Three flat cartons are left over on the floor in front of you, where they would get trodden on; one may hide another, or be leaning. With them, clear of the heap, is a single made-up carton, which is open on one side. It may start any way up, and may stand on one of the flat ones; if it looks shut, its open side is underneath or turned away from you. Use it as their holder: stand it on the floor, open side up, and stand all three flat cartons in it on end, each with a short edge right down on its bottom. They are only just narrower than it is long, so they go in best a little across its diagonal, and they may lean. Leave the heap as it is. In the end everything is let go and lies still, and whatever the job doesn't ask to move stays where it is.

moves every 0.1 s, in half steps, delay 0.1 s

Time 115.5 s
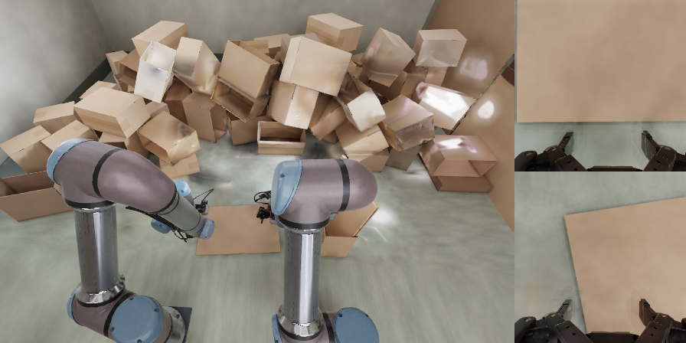C548 R513766397490599499402490517088 L421767392500600500503500400088

R502506502 L500508500
R502506502 L500508500
R502506502 L500508500
R502506502 L500508500
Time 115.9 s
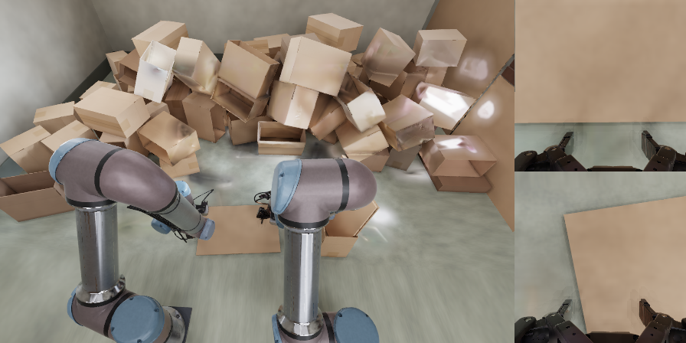C548 R513767397490599499402490517088 L421768392500600500503500400088

R503508504 L500510500
R503508504 L500510500
R503506504 L500508500
R503504504 L500508500
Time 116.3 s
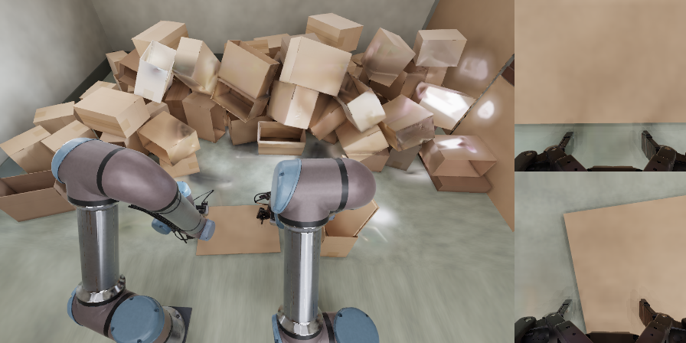C548 R513768397490599499402490517088 L421769392500600500503500400088

R503504504 L500508500
R503502504 L500508500
R502502502 L500506500
R502502502 L500506500
